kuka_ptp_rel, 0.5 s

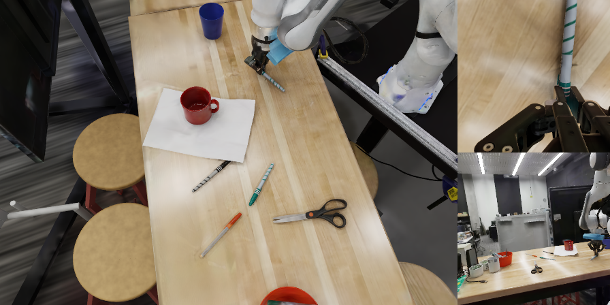R joints -30 8 -20 -146 7 156 35, 287 -350 15, 0 0 -100, 100 0 0, 12. Camera 863 129 896, -30 -33 -89, -74 67 0

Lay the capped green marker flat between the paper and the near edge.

PTP_REL {A1 0.20, A2 0.53, A3 -0.06, A4 0.06, A5 -0.29, A6 0.46, A7 0.37}
GRIP(31.6)
